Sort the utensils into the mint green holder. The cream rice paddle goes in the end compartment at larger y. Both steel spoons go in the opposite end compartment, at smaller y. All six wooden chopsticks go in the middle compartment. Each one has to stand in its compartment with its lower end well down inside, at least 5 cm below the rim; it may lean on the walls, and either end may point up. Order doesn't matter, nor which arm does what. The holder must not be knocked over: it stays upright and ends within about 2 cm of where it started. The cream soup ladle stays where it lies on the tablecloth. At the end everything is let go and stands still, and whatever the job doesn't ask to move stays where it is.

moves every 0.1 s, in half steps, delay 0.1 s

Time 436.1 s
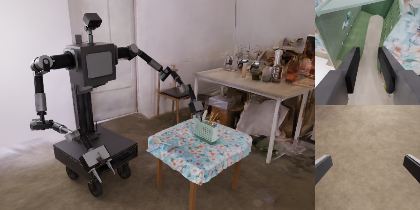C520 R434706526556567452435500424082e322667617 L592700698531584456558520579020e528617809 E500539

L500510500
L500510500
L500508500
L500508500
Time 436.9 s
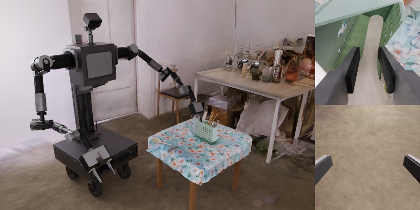C520 R434706526556567452435500424082e322667617 L592703698531584456558520579020e527618808 E500539

hold
L500500500499500498514
L500500500499500498513
hold
hold
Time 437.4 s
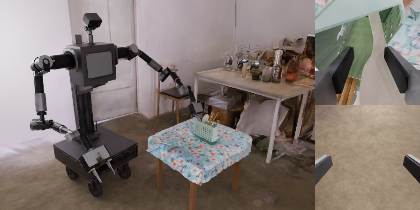C520 R434706526556567452435500424082e322667617 L591704698531584455559520578033e527618808 E500539

hold
hold
L484462524
L466424550
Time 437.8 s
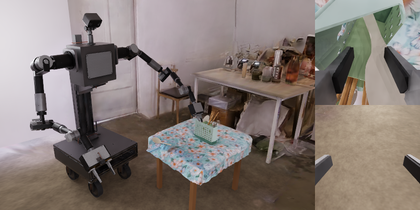C520 R434706526556567452435500424082e322667617 L590702698531584455559520578033e527617810 E500539

L464412563
L461414562
L463412564
L463412564
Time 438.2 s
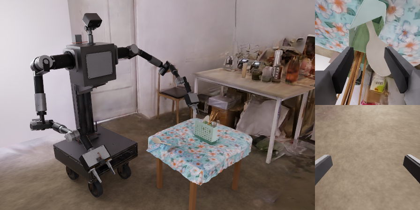C520 R434706526556567452435500424082e322667617 L582684710531583455559520578033e527604826 E500539

L461412562
L463412561
L479450537
L496488514
